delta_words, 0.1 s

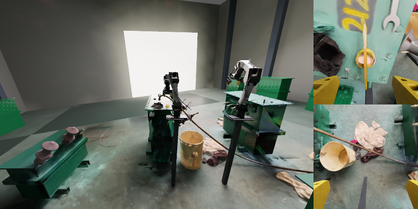R 867 152 1283, 0 89 46, 100 2 -3, 94. L 137 324 1408, 0 100 -2, 99 0 12, 65. Camera 457, 0 30 96, 100 0 0

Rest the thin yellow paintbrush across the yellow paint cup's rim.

done
